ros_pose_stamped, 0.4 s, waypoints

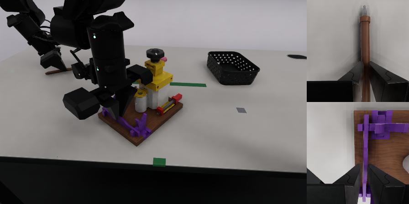R 178 85 47, 0 0 -100, 78 -63 0, 13. L 471 363 15, 20 -34 -92, -86 -50 0, 11. Camera -110 -2 301, 80 2 -60, 4 -100 2
right_pose: {position: {x: 0.1776, y: 0.0854, z: 0.0471}, orientation: {x: 0.902, y: 0.432, z: 0.000, w: 0.001}}
right_gripper: {position: 0.0130}
left_pose: {position: {x: 0.4714, y: 0.3628, z: 0.0151}, orientation: {x: 0.850, y: -0.489, z: 0.172, w: 0.099}}
left_gripper: {position: 0.0106}

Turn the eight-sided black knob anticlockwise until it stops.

right_pose: {position: {x: 0.1777, y: 0.0849, z: 0.0583}, orientation: {x: 0.901, y: 0.433, z: -0.001, w: 0.003}}
right_gripper: {position: 0.0120}
left_pose: {position: {x: 0.4698, y: 0.3626, z: 0.0266}, orientation: {x: 0.852, y: -0.485, z: 0.172, w: 0.099}}
left_gripper: {position: 0.0000}
